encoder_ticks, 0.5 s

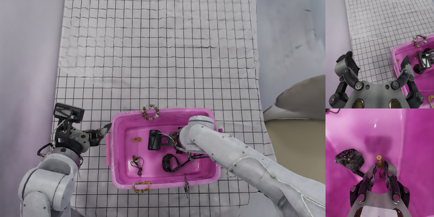R joints -16 -69 -8 -71 -32 -28 53, 423 -45 40, 1 22 -98, 100 -3 0, 19. L joints 89 -85 -92 -126 78 -8 -65, 455 234 244, 79 -14 -60, -17 -99 0, 121. Camera 317 36 996, 24 -3 -97, 5 -100 4
1863,1266,1953,1235,1681,1724,2649,19,3057,1079,997,612,2940,1961,1310,121

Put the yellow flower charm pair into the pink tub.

1839,1254,1958,1261,1658,1719,2631,6,3057,1079,997,612,2940,1961,1310,121
